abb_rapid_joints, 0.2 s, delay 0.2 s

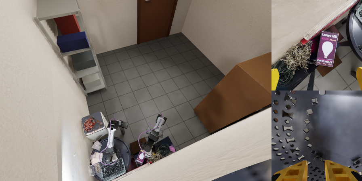R joints 6 111 76 -56 0 -34, 346 -196 32, -1 0 -100, 64 -77 -1, 18. L joints -16 79 98 -83 -7 -13, 281 172 297, 46 0 -89, -1 -100 0, 93. Camera 448 92 1635, -52 -13 -85, -24 97 0
T_ROB_R: MoveAbsJ [5.9,110.8,76.3,-55.9,0.0,-33.9], vmax, fine, tool0;
T_ROB_R: g_MoveTo 18.1;
T_ROB_L: MoveAbsJ [-15.9,78.7,98.1,-82.7,-7.1,-13.3], vmax, fine, tool0;
T_ROB_L: g_MoveTo 93.0;

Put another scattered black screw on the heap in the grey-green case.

T_ROB_R: MoveAbsJ [6.0,112.5,74.4,-51.6,0.3,-33.7], vmax, fine, tool0;
T_ROB_R: g_MoveTo 18.6;
